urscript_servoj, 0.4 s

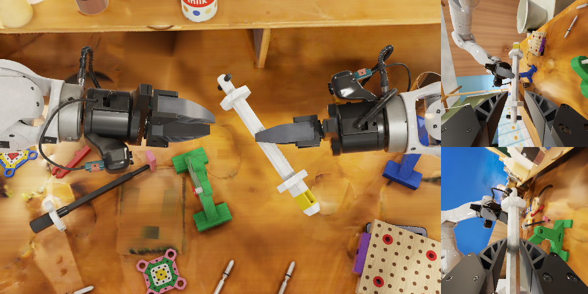R joints 42 -36 -72 -115 138 18 44, 340 -38 261, 5 97 -24, 37 -24 -90, 20. L joints 131 49 -98 -109 24 -36 52, 359 53 283, 0 -97 -26, 1 26 -97, 40. Camera 94 39 784, 42 -1 -91, -4 -100 0
servoj([0.7283, -0.6282, -1.2491, -1.9996, 2.4116, 0.3057, 0.7598]) # right
rq_move(199) # right
servoj([2.2900, 0.8498, -1.7177, -1.9078, 0.4172, -0.6216, 0.9001]) # left
rq_move(140) # left

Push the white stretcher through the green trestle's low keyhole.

servoj([0.7656, -0.6338, -1.2727, -1.9703, 2.2489, 0.2527, 0.7499]) # right
rq_move(255) # right
servoj([2.2822, 0.8446, -1.7130, -1.9056, 0.4211, -0.6251, 0.9020]) # left
rq_move(138) # left
